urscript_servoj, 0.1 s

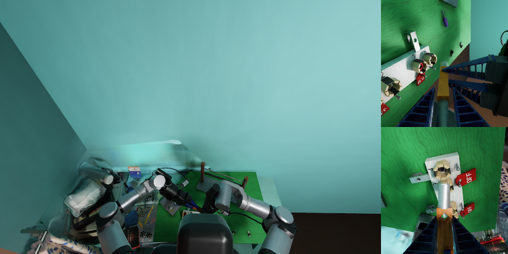R joints -62 -49 45 -119 -74 87 90, 332 -41 185, 7 25 -97, -97 26 0, 22. L joints -63 54 -57 -87 127 64 76, 343 -2 205, -21 -79 -58, -15 -56 82, 28. Camera -65 0 1267, 71 3 -71, 2 -100 -2
servoj([-1.0823, -0.8515, 0.7784, -2.0709, -1.2940, 1.5170, 1.5728]) # right
rq_move(201) # right
servoj([-1.1026, 0.9402, -0.9883, -1.5110, 2.2082, 1.1167, 1.3331]) # left
rq_move(186) # left

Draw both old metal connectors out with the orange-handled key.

rq_move(255) # right
servoj([-1.1050, 0.9402, -0.9894, -1.5111, 2.2074, 1.1167, 1.3324]) # left
rq_move(255) # left
